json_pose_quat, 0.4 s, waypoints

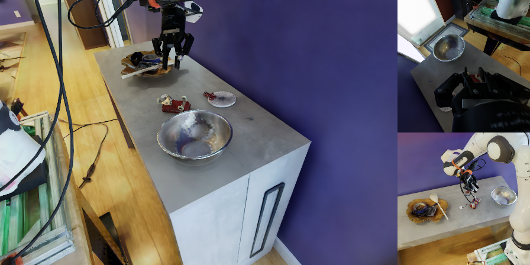R 462 74 167, -43 -51 -74, -64 75 -15, 38. Camera 199 -530 439, 38 67 -64, 84 -53 -6
{"arm": {"position": [0.462, 0.074, 0.167], "rotation": [0.306, 0.298, -0.884, 0.188], "gripper": 0.038}}

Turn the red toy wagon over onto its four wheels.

{"arm": {"position": [0.503, 0.086, 0.077], "rotation": [0.432, 0.376, -0.784, 0.239]}}
